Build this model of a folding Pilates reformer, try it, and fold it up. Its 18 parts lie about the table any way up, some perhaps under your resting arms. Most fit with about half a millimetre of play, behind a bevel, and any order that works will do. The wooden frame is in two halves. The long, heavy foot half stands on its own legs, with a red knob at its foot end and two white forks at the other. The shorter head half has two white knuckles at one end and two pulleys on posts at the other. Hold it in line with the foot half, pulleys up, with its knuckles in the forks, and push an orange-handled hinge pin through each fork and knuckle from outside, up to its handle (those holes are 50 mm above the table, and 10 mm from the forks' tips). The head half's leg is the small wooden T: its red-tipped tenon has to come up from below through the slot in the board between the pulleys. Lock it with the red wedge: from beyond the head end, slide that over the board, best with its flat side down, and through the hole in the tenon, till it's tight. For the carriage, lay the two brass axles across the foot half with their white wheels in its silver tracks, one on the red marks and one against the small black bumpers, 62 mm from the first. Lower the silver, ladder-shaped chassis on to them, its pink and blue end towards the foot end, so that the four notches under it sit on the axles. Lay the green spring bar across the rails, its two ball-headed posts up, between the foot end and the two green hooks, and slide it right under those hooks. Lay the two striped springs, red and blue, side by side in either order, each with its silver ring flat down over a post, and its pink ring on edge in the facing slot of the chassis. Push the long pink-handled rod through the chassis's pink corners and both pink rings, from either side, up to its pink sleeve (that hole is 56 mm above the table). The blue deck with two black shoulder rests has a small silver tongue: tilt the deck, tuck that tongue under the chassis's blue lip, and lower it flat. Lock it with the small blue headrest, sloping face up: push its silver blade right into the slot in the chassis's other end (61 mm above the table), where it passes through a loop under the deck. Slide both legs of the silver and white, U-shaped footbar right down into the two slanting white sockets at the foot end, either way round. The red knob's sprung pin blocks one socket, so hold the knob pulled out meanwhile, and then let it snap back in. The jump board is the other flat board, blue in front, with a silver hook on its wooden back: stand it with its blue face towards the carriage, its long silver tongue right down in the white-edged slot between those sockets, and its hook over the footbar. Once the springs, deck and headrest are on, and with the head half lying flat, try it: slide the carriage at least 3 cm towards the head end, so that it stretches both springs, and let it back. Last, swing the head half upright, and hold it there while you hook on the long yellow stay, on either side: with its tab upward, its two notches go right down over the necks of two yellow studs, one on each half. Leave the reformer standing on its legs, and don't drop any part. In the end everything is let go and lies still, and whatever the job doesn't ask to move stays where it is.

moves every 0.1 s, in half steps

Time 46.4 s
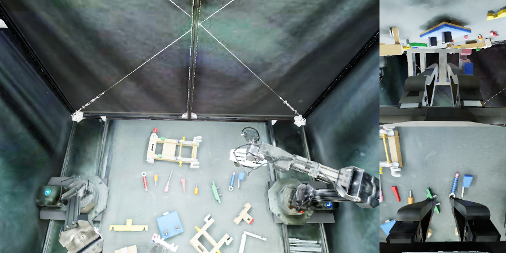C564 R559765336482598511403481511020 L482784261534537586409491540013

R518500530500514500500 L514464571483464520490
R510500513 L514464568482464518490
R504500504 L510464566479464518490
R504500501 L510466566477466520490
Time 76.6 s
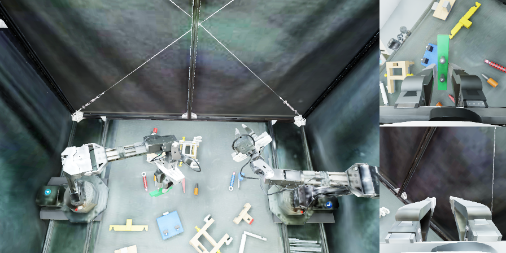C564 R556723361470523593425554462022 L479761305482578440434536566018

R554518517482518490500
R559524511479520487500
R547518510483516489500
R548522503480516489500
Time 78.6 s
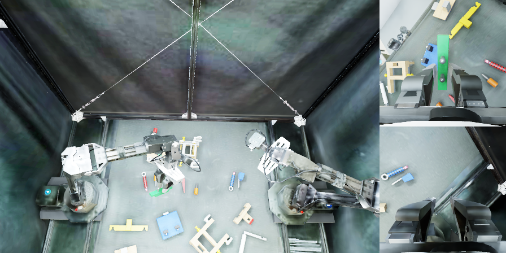C564 R585751341500593536438528426022 L479761305482578440434536566018

R428542493477482508500
R426540494479482510500
R432538500480486511500
R439532501483488511500
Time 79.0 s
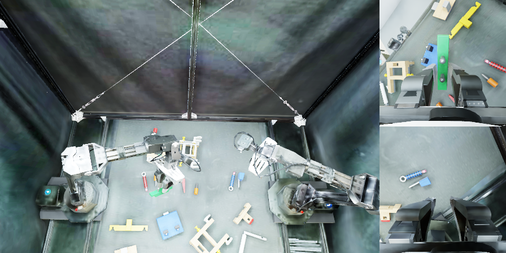C564 R574759339493597523444515418022 L479761305482578440434536566018

R445526501486490511500
R453522501489492508500
R462516501492492508500
R466512503494494508500
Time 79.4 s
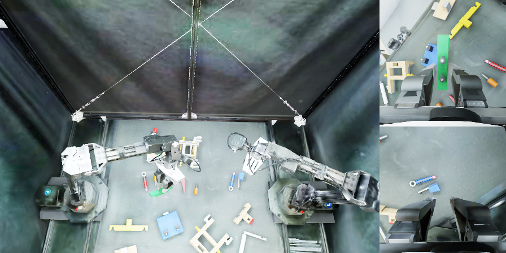C564 R568762338488598516447507415022 L479761305482578440434536566018

R472510506496494507500
R473510504496496507500
R476508507496496507500
R475508506494496506500
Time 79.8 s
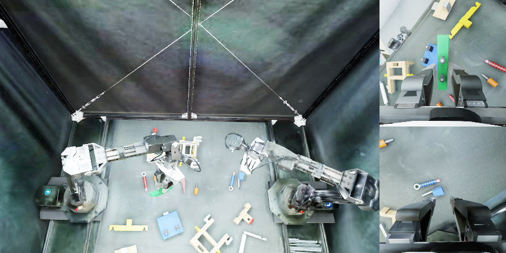C564 R566764338485598513448503415022 L479761305482578440434536566018

R473508507496496507500
R480506506497498506500
R484502507
R489500506
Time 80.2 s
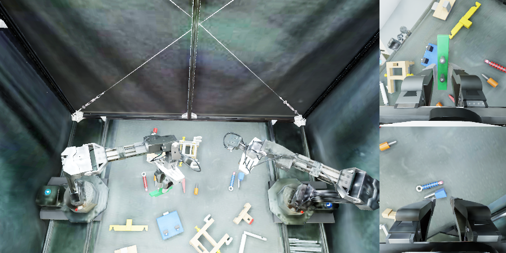C564 R564765338484598511448501414022 L479761305482578440434536566018

R489500506
R489500506
R489500506
R493498504
R494498503
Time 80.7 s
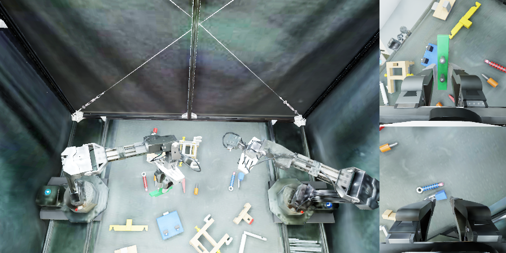C564 R563765339483598511449501414022 L479761305482578440434536566018

hold
hold
hold
L503516525510490501490
L506530551520478506490
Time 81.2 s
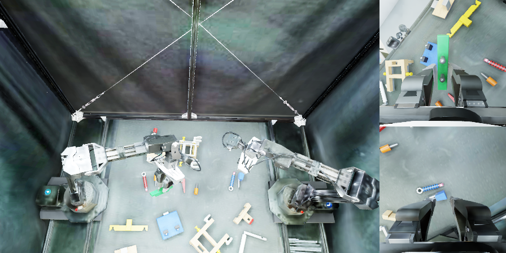C564 R563765339483598511449501414022 L480762307484580442432533565018

L503540574525468506490
L497546579527466507490
L493534555518478507490
L491532554517478506490
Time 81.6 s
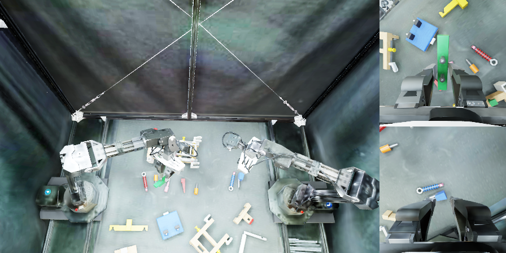C564 R563765339482598511449501414022 L481768319491587451421523556018

L490536561520474506490
L490532552518478504490
L486530559520478506490
L484532566523476506490
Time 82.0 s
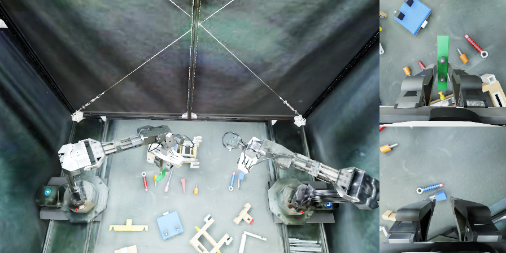C564 R563765339482598511449501414022 L480773328495592461413515547018

L487528555518480504490
L482530564518478504490
L479532569521474504490
L480526559518478504490
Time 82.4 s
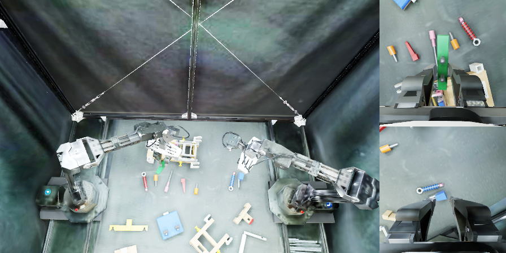C564 R563765339482598511449501414022 L478778339498596472407509536018

L477526565520478503490
L474528568521476504490
L476524564520478503490
L470524566521478504490
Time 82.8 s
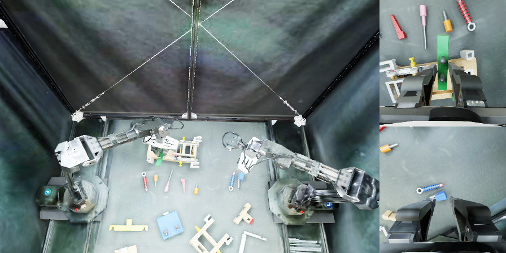C564 R563765339482598511449501414022 L475781350500599483403504525018

L470524569523478503490
L469522565521480504490
L472526557517484503490
L473530544514488503490
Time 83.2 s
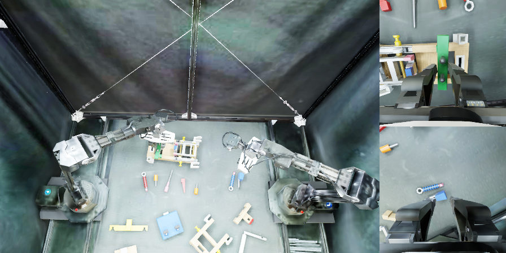C564 R563765339482598511449501414022 L471784360501600494401502514018

L477530537511488503490
L482528530508490503490
L483524520506494503490
L486528511504496504490
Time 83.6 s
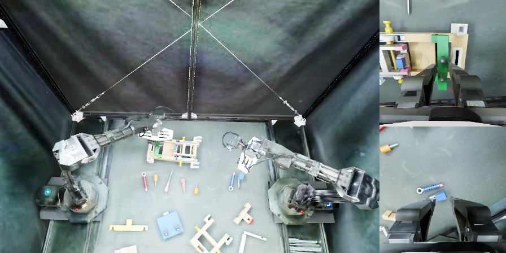C564 R563765339482598511449501414022 L470787365502600500400502509018

L486530506
L490532501
L490532501
L489532500
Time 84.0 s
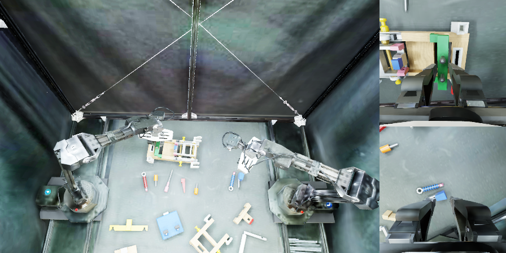C564 R563765339482598511449501414022 L470790365502600501400502509018

L489530500
L490526499
L490522499
L489516500
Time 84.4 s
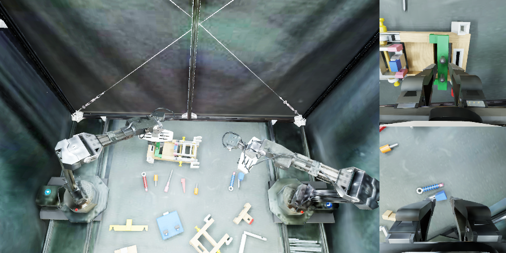C564 R563765339482598511449501414022 L470791366502600501400502509018

L489514500
L489514500
L490512499
L494506500
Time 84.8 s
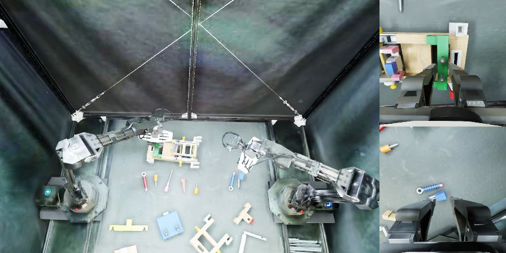C564 R563765339482598511449501414022 L469793365500600500400500509018

L496504501
L497504503
L499500501
hold
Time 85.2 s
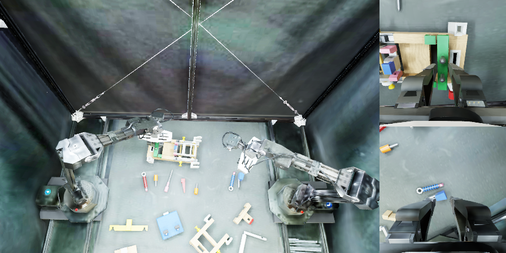C564 R563765339482598511449501414022 L468793366500600500400500508018

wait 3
L501498499
L501502499
L500508500
L500510500
L500512500
L501512499
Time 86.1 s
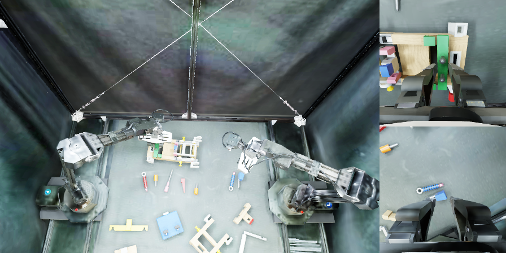C564 R563765339482598511449501414022 L468795365500600500400500508018

L501512501
L501510499
L500508500
L503506497
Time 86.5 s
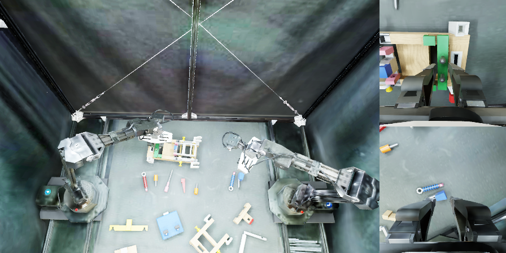C564 R563765339482598511449501414022 L468796366500600501400500508018

L506504497
L510504496
L514504494
L517500494
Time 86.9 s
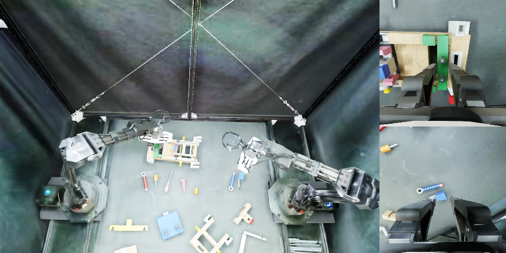C564 R563765339482598511449501414022 L468797366499600501400499508018

L521498493
L523498494
L521498493
L521496493
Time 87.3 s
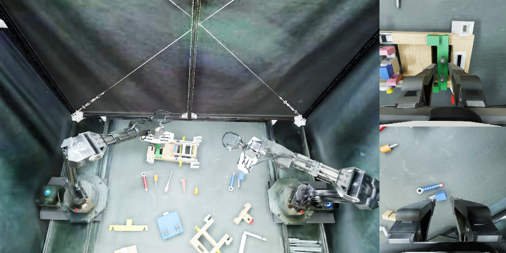C564 R563765339482598511449501414022 L470797366499600500400499507018

L521498493
L521498493
L520500492
L517500492
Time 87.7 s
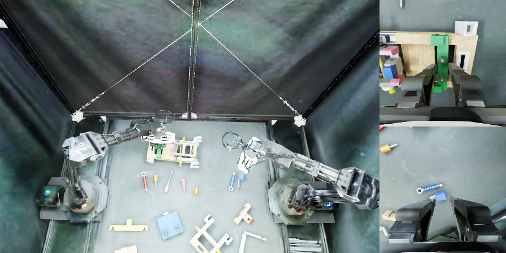C564 R563765339482598511449501414022 L471797366499600501400499507018

L514498494
L513500493
L513500493
L511498494
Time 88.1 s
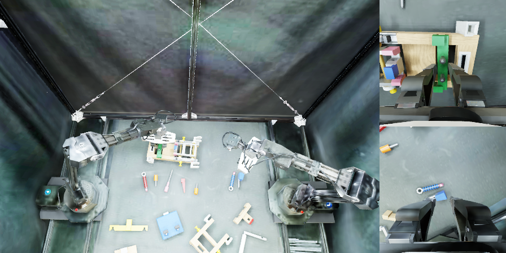C564 R563765339482598511449501414022 L472797366499600501400499508018

L510500493
L508500494
L510500496
L511498494
L510500493
L511498494
L508498494
L503496497
L504494496500502497515
L503496497499502499515
L503496497499502499511
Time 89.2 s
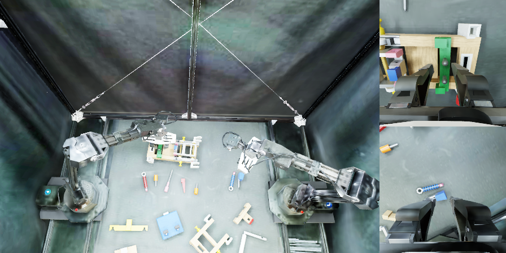C564 R563765339482598511449501414022 L473797365500600500400500508030

L497496503
L497496506
L497494506
L499496507
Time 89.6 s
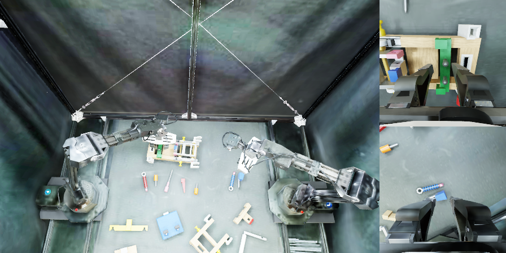C564 R563765339482598511449501414022 L473797364500600499400500508031

L497494506
L499496504
L499498504
L499498504
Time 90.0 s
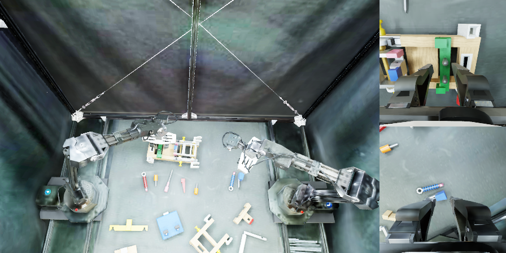C564 R563765339482598511449501414022 L473797365500600499400500509031

hold
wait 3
L497486503
L496476504501498501500
L496456493
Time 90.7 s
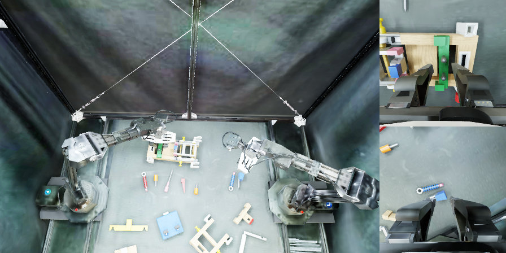C564 R563765339482598511449501414022 L472794365500600500400500508031

L497442483501496501500
L493458456501488501500
L492480429500484500500
L487498411499486501500
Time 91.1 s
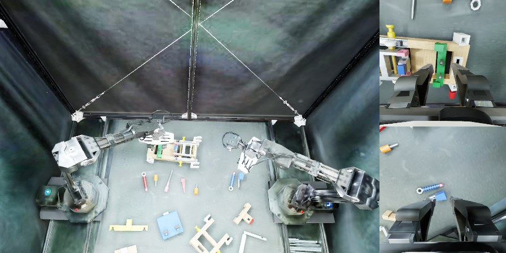C564 R563765339482598511449501414022 L470787359500600500400500500031

L480512409499486501500
L476520411499484501500
L472522412499482501500
L479520439499490501500
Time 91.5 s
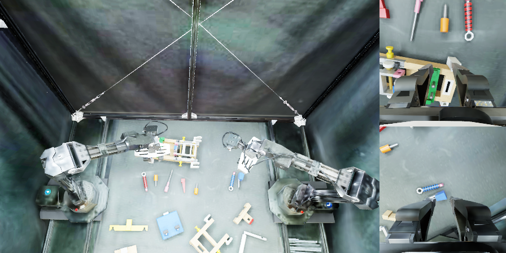C564 R563765339482598511449501414022 L467789345501600501400501490031

L473522442497490503505
L463526435497486503505
L460528424497484503500
L472522441497490503500
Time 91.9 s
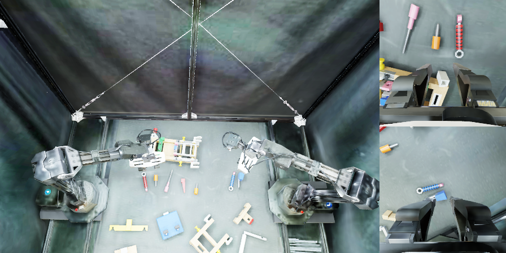C564 R563765339482598511449501414022 L463791335501600500402501482035

L472526452497492503500
L469528458497490503500
L469530458496490504500
L473526462497494506500
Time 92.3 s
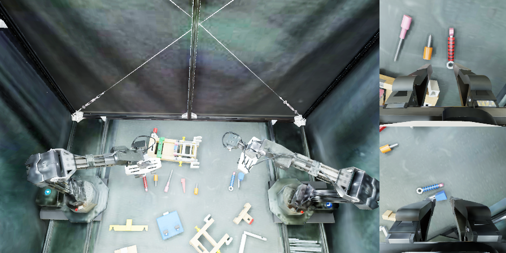C564 R563765339482598511449501414022 L459793329502600500403502476035

L475524469497496506500
L483526477
L487528484
L490530487
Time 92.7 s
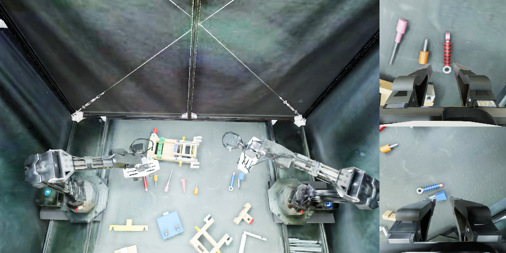C564 R563765339482598511449501414022 L458795327502600500403502475035

L487532487497498506500
L487532487497498506500
L487532487499498507500
L489526489499498507500
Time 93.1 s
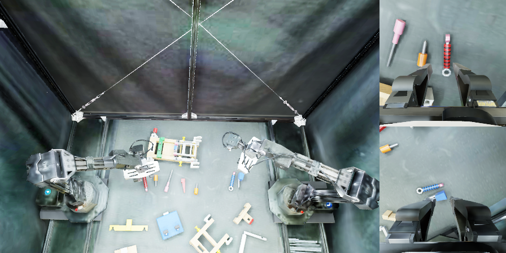C564 R563765339482598511449501414022 L458798327503600500404503474035

L489520489499500507500
L487518490499500507500
L487516493499500507500
L486518492499500507500
